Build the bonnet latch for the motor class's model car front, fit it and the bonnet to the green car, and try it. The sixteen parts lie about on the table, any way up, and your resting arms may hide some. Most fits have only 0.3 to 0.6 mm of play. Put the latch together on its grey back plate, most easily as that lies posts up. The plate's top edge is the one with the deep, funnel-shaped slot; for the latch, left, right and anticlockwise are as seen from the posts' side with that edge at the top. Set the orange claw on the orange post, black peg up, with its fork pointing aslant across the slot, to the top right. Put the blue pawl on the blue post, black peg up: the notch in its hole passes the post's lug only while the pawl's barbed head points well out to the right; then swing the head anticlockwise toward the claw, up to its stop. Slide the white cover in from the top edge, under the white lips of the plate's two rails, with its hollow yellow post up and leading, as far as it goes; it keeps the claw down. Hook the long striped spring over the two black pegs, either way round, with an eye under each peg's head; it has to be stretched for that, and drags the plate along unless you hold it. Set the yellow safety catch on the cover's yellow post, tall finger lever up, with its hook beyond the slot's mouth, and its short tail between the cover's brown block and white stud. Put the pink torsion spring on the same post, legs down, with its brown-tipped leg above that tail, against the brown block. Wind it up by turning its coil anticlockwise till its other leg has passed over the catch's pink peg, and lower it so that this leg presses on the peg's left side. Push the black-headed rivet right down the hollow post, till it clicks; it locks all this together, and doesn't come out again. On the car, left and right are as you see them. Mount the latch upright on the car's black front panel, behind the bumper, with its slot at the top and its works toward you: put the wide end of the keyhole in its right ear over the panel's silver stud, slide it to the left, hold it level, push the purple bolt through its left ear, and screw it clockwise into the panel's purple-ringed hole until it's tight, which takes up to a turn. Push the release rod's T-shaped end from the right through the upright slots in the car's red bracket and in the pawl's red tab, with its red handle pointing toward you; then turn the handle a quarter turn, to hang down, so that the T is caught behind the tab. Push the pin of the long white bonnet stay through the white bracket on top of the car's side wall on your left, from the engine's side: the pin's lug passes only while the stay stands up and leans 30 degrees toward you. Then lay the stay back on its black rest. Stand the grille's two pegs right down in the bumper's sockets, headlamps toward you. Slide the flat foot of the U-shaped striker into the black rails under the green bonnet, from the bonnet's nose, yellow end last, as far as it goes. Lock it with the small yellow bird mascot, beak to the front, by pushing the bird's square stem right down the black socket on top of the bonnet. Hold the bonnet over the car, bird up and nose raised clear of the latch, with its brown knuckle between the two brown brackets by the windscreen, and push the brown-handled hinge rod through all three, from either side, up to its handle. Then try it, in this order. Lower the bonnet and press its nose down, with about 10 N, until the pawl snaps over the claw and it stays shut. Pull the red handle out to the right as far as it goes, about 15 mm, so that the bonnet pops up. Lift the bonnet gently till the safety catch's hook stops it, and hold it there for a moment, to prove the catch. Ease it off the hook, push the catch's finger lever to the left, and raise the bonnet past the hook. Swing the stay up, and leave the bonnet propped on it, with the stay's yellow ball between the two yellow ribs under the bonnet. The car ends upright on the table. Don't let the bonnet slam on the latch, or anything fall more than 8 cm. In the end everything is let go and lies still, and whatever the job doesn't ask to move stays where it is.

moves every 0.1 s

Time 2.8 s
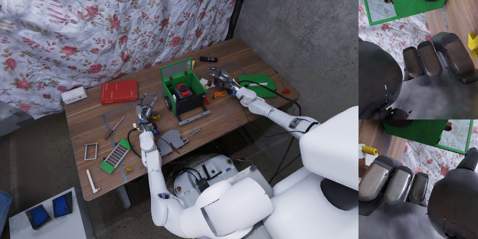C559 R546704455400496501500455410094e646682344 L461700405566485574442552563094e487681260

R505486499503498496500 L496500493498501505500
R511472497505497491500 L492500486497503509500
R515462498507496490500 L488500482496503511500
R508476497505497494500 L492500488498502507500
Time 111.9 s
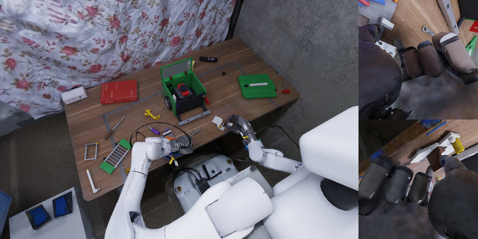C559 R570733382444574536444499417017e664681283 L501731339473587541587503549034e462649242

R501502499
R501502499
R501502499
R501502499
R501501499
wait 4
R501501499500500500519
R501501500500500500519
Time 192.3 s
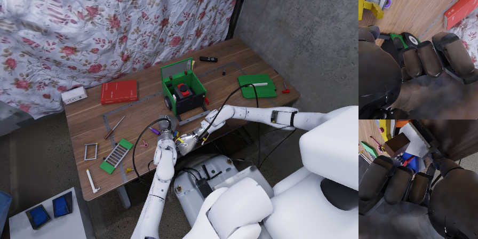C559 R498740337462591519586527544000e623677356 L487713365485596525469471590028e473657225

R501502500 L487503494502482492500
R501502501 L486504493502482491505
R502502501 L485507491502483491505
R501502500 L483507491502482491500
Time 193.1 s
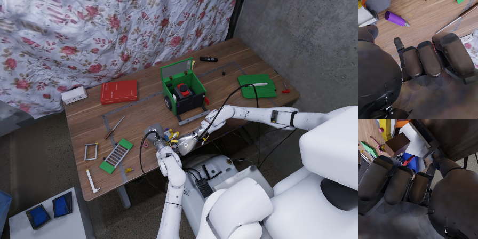C559 R498740337462591519586527544000e623677356 L471719357496597525421482558032e491671220

R501502500 L476512488501482491500
R502502501 L474512488502482491500
R502502501 L472511488502482492500
R501502501 L472510489502483493500
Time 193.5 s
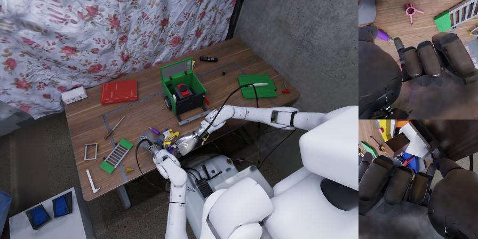C559 R498740337462591519586527544000e623677356 L461725352501597526407492536032e498676221

R501502500 L476508492502485493500
R502502500 L480506493501488495500
R502502501 L488502497501493497500
R501502501 L490501498501495498500
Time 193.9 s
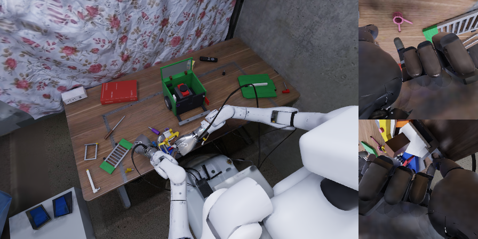C559 R498740337462591519586527544000e623677356 L456728349504596527403497523032e502679224

R501502501 L489502497501494498500
R502502501 L488502496501494498500
R502502501 L490502498501495498500
R501502501 L490501498501495498500
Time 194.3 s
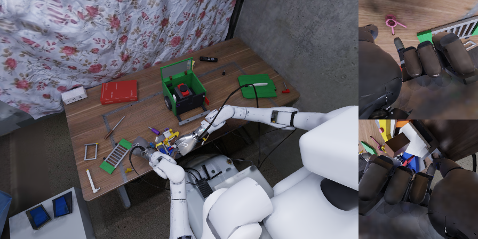C559 R498740337462591519586527544000e623677356 L453729348505596527402500517032e503680225

R501502501 L491501498501495498500
R502502501 L491501498501495498500
R502502500 L492501498501496498500
R501502501 L495499499
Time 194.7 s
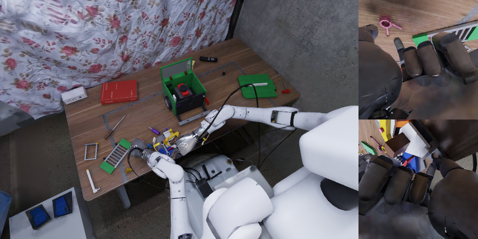C559 R498740337462591519586527544000e623677356 L450731347506596528401503512032e504681226

R501502501 L496498500
R502502501 L498498501
R502502501 L498498501
R501502501 L498499501
R501502500 L498499501
R502502501 L498498501
R502502501 L498498501
R501502501 L499498501
R501502501 L499498501
R502502501 L498498501
R502502501 L498498501
R501502501 L499498501
R501502500 L499504503500499501500
R502502501 L500510504499498502500
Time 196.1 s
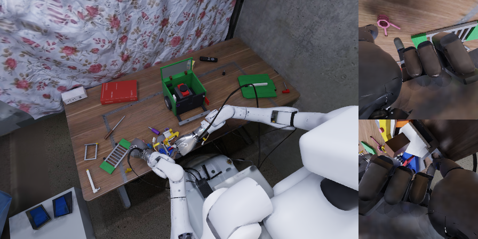C559 R498740337462591519586527544000e623677356 L449732347504596528401502510032e505682227

R502502501 L501512504
R501502500 L502509505500499501500
R501502500 L500507504
R502502501 L501504503
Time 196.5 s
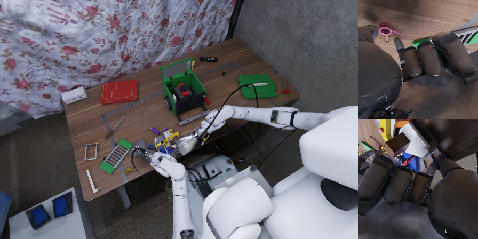C559 R498740337462591519586527544000e623677356 L450736348503596527400500509032e506683229

R502502501 L500503503
R501502501 L500504504
R501502501 L500506504
R502502501 L500505503
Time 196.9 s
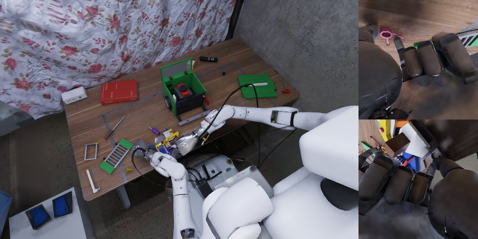C559 R498740337462591519586527544000e623677356 L450738348503596527400500509032e507684230

R502502500 L500502503
R501502500 L500500502
R501502501 L500499502500500500467
R502502501 L500499502500500500467
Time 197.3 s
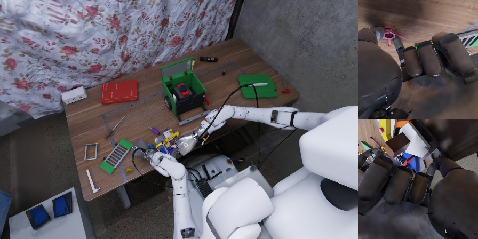C559 R498740337462591519586527544000e623677356 L450738349503596527400500509017e507684230

R502502501 L500500501500500500486
R501502501 L499500500500500500486
R501502501 L499499500500500500486
R502502500
R502502501
R501502501
R501502500
R502502500
R502502501
R501502501
R501502501
R502502500
R502502500
R501502501
R501502501
R502502500
R502502500 L500487500
R501502501 L500473500500502500490
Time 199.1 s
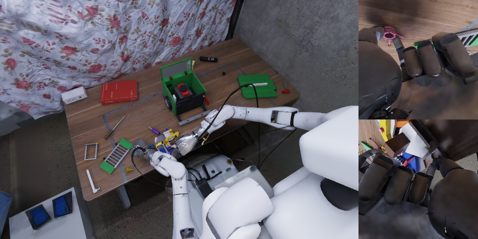C559 R498740337462591519586527544000e623677356 L450735349504596527400501510017e505683229

R501502501 L499477497501509501490
R502502501 L498490492501515500490
R502502501 L497500486499517499490
R501502500 L494500486499518500490
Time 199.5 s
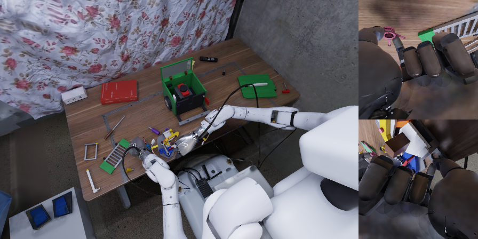C559 R498740337462591519586527544000e623677356 L451731347511596527405502532017e499676220

R501502500 L494501486499518500490
R502502501 L493502485499517500490
R502502501 L493502486499517500490
R501502500 L494502486499517500490
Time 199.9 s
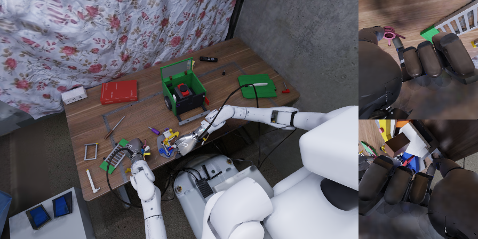C559 R498740337462591519586527544000e623677356 L450731343518596523417503556017e491666214

R501502500 L494502487500517500490
R502502501 L495502487500517500490
R502502501 L494503487499517499490
R501502501 L494503488499517499490
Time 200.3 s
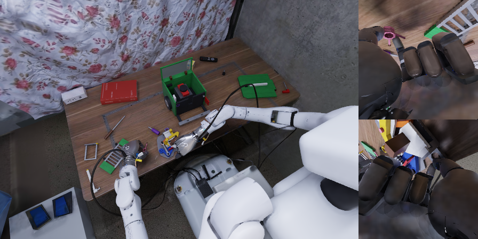C559 R498740337462591519586527544000e623677356 L450731339525595517434504575017e482659215

R501502501 L493501490500517500490
R502502501 L496501491500517500490
R502502500 L497502490499517499490
R501502500 L496502491499518499490
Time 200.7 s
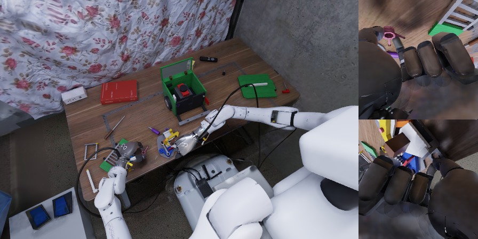C559 R498740337462591519586527544000e623677356 L449731335529595510456504590017e473654223

R501502501 L496507494500512499490
R502502501 L496511498500505500490
R502502500 L500513498500503500490
R501502500 L502510499
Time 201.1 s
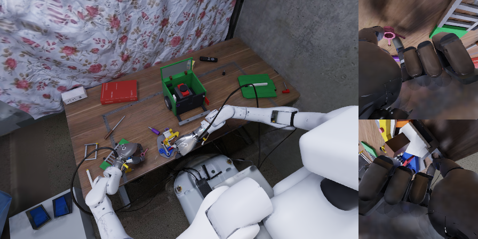C559 R498740337462591519586527544000e623677356 L448734333530595508464504593017e469654230

R501502501 L502509499500502499490
R502502501 L502506499
R502502500 L501506500
R501502500 L502508500
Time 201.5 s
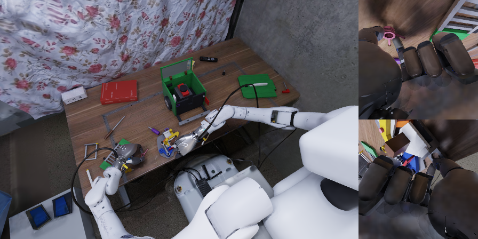C559 R498740337462591519586527544000e623677356 L447736333530595507465504594017e469656232

R501502501 L503508500
R502502501 L503504500
R502502501 L503502500
R501502500 L503501500
R501502500 L503502500
R501502501 L503502499
R502502501 L503502499
R502502500 L502502499
R501502500 L502502499
R501502501 L503502499
R502502501 L503501500
R502502500 L503501500
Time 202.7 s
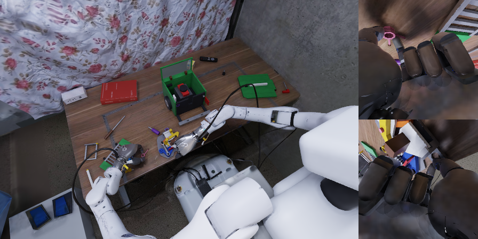C559 R498740337462591519586527544000e623677356 L448737333530595507465504594017e469656233

R501502500 L502502499
R501502501 L502502499
R502502501 L502502499
R502502500 L502502499500500499521
R501502500 L502502499500500499521
R501502501 L502502500500501500515
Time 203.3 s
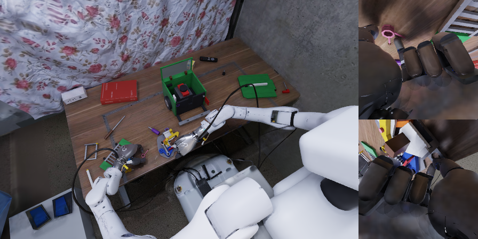C559 R498740337462591519586527544000e623677356 L447737333530595507465504594031e469656233

R502502501 L503501500
R502502501 L503501500
R501502500 L503502499
R501502500 L502502499
R502502501 L502502499
R502502501 L502502499
R501502500 L502502499
R501502500 L502502499
R502502501 L502501499
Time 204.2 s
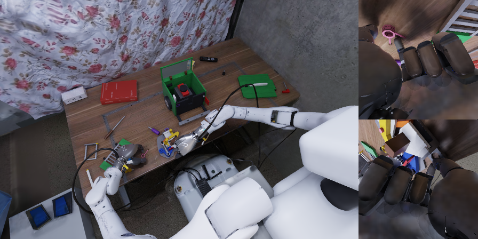C559 R498740337462591519586527544000e623677356 L448738333530595507466504594032e469656233

R502502501
R501502501
R501502500
R502502500
R502502501
R501502501
R501502500
R502502500
R502502501 L496487500499499500500
R501502501 L492474499499498500500
R501502500 L492479499497493505500
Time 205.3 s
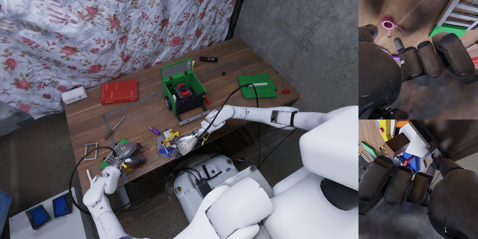C559 R498740337462591519586527544000e623677356 L446732334530595507462505593032e469653229

R502502500 L496491499493488508500
R502502501 L505499497492487508500
R501502501 L506499499493487508500
R501502500 L507499500493487508500
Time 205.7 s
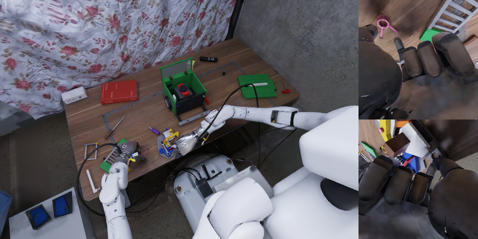C559 R498740337462591519586527544000e623677356 L446731334517599501444509582032e474650218

R502502500 L506498501493487508500
R502502501 L505498502493486508500
R501502501 L506498503493486508500
R501502500 L508499504493487508500
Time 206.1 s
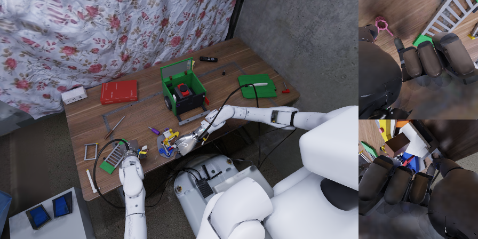C559 R498740337462591519586527544000e623677356 L446731334506600494429509569032e477652215

R502502500 L508499505493487507500
R502502501 L508499506493487507500
R501502501 L507499506493488508500
R501502500 L507499507494488508500
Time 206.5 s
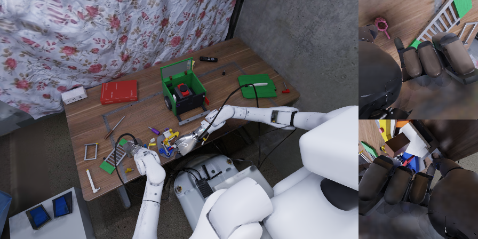C559 R498740337462591519586527544000e623677356 L446730334497598483415506552032e476657221

R502502500 L507499507494488508500
R502502501 L507500507496493504500
R501502501 L506500507
R501502500 L501500502
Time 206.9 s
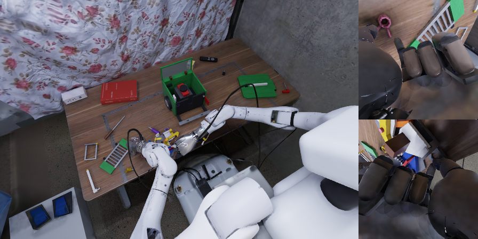C559 R498740337462591519586527544000e623677356 L449730336493597477410503542032e474662230

R502502500
R502502501
R501502501
R501502500
R502502501
R502502501
R501502500
R501502500
R502502501
R502502501
R501502500 L499506498501501502500
R501502500 L499512496502501503500
R502502501 L502516493501501503500
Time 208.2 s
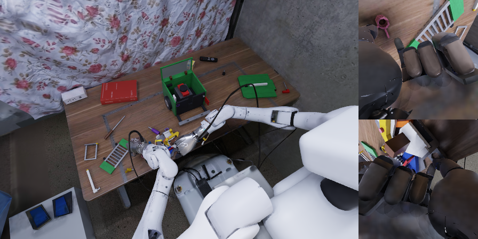C559 R498740337462591519586527544000e623677356 L447732336490597479410500543032e475662230

R502502501 L502514494
R501502501 L502510496500500501500
R501502500 L501508497
R502502500 L501509497
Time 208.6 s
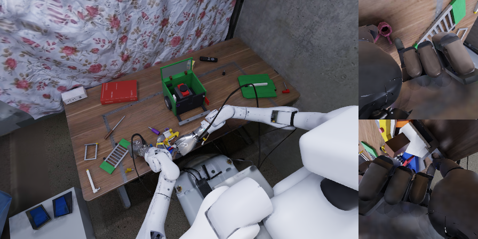C559 R498740337462591519586527544000e623677356 L447736334487597479410497543032e477664228

R502502501 L500509497
R501502501 L501508497
R501502500 L502505498
R502502500 L502503499
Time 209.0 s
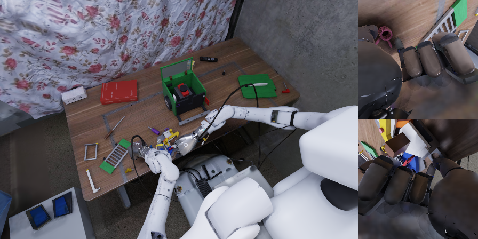C559 R498740337462591519586527544000e623677356 L447738333487597479410497543032e477664228

R502502501 L502502500500501500488
R501502501 L502503500500501500488
R501502500 L502503499500500500474
R502502500 L502502499500500500479
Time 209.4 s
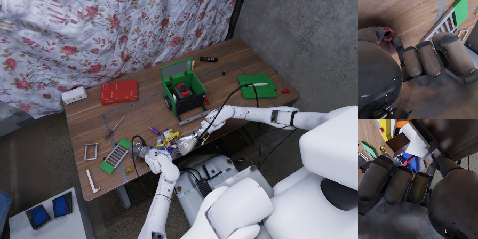C559 R498740337462591519586527544000e623677356 L447738334487597479410497543017e477664228

R502502501 L502502499500500499485
R501502501 L501502499500500499485
R501502500 L501501499499500499485
R502502500 L502501499
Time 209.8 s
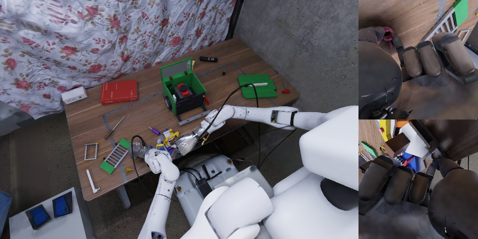C559 R498740337462591519586527544000e623677356 L447738334487597480410497543017e477664228

R502502501 L502502499
R501502501 L502502499
R501502500 L501502499
R502502500 L501502499
R502502501 L502502499
R501502501 L502502499
R501502500 L501501499
R502502500 L501501499
R502502501 L502502499
R501502501 L502502499
R501502500 L501501499
R502502500 L501501499
R502489501 L502487501500501500490
R501476501 L502473502500502500490
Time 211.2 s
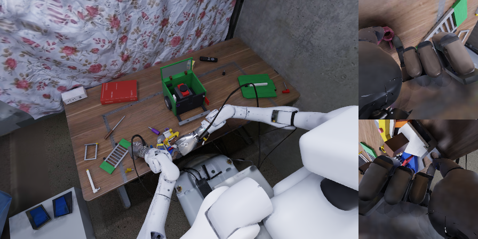C559 R499738336464591519586525544000e624677356 L448736333488597479410498544017e476663228

R498476500506501503500 L501467513501509500490
R496483501511503506500 L502469521500515500490
R500492496507502505500 L501479516500512501490
R501497493507502505500 L501480518501513501490
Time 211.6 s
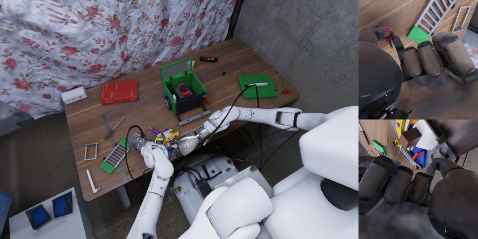C559 R499733337459586531586525544000e628678354 L449726340485597481419498558017e471655228

R499500497512504507500 L505480522500517500490
R500501492513504508500 L503475524500519501490
R501502489512504508500 L503476523500519501490
R501501491506502504500 L504478521500518501490
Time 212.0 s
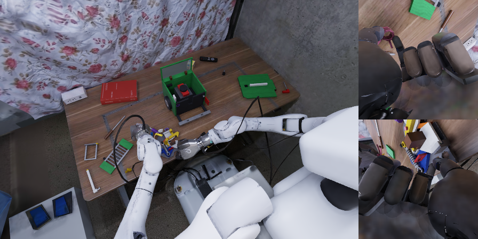C559 R498735337454575549587525544000e635681349 L453718349481597485438500578017e466647229

R501500492 L505480520500518501490e496495504
R499497499 L507484517501519500490e499500504
R499496500 L509487514501519500490
R499496500 L510490510500518500490
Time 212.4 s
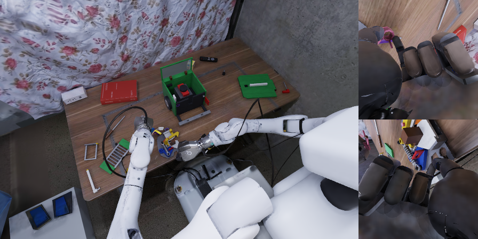C559 R499735336454574549587525544000e635682348 L458713355477597491461500592017e464645231

R499497500 L511492508500519500490e497501508
R499497500 L514497505500519500490e500507507
R499497500 L516500504501518500490
R499497500 L518503501500519500490
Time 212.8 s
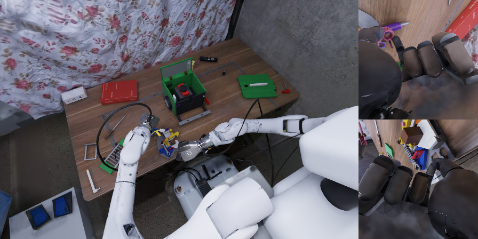C559 R499735336454574549587525544000e635682348 L464712356476597498488500599017e463645234

R499497500 L519507496499519500490
R499497500 L519509494500519500490e501510508
R499498500 L521511492500519500490e503515509
L522511493500517499490
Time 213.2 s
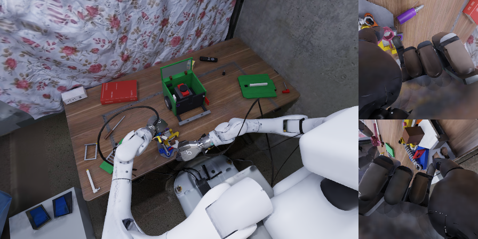C559 R499734336454574549586525544000e635682348 L473717353476597504516500599017e462647237

L518509494500514499490
L516508495499512499490
L509504497500507500490e502509506
L505505500500503500490e504511503
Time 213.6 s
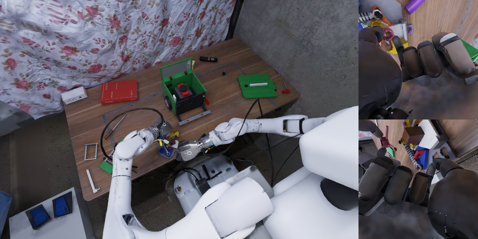C559 R499734336454574549586525544000e635682348 L478720351476597506529501596017e462649240

L504508500
L503509499500502499490
L504508499
L503507499500502500490
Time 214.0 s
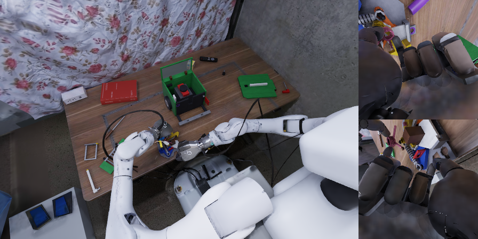C559 R498734336454574549586525544000e635682348 L478723351477597506531501595017e463651241

L504506499
L504506499500502499490
L504505499
L502503499
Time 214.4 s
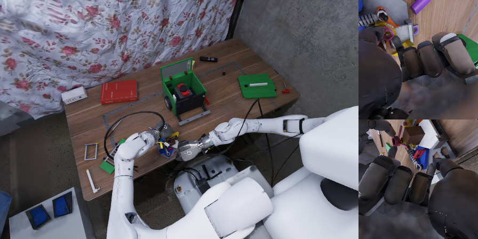C559 R498734336454574549586525544000e635682348 L479725351477597507533501594017e463652241

hold
hold
L502500500
L502500500
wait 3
R500505502
R499509503
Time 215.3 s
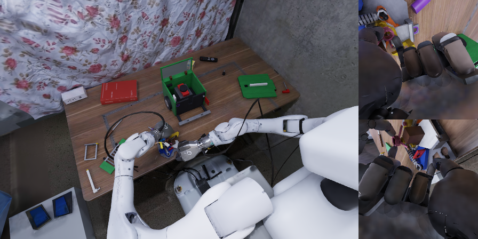C559 R498735336454574548586525544000e635682348 L479725351477597507533501594017e464652241

R500511504
R500509502500499500500
R500507501
R500507502
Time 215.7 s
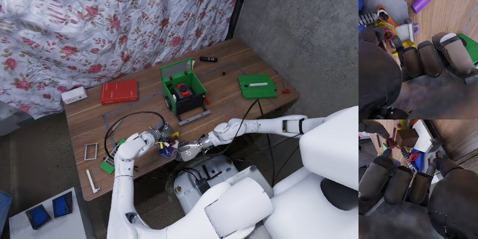C559 R498738337453574548586525544000e635682348 L479725351477597507533501594017e464652241

R499508502
R500507501
R500504500
R500503500
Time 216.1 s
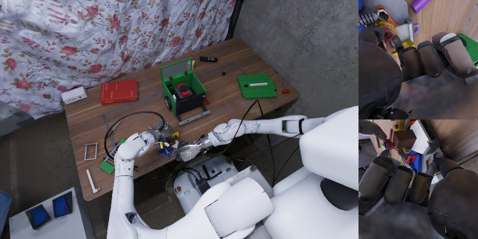C559 R498740337453574548586526544000e635682348 L479725351477597507533501594017e464652241

R501503500
R501503500
R501503500
R501503500
R501502500
R501502500
R501502500
R501502500
R501502500
R501502500
R501502500
R501502500 L500502499502501499490
R501502500 L500504499503501497490
R501502500 L498505498
R501502500 L498504499
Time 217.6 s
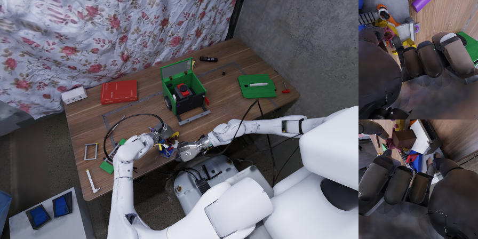C559 R498740337453574548586526544000e634682348 L480726351480598510534497594017e464653241

R501502500 L499502499
R501502500 L499502498
R502502500 L499503499
R502502500 L499503500
